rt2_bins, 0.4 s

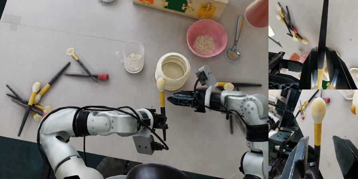R 289 -9 154, -4 90 -43, 47 -36 -80, 35. L 227 8 120, 31 -53 -79, -6 82 -57, 12. Camera 91 54 908, 24 6 -97, 25 -97 0

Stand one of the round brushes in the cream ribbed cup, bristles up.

0 126 147 123 130 118 127 150 128 128 128 128 128 128 255
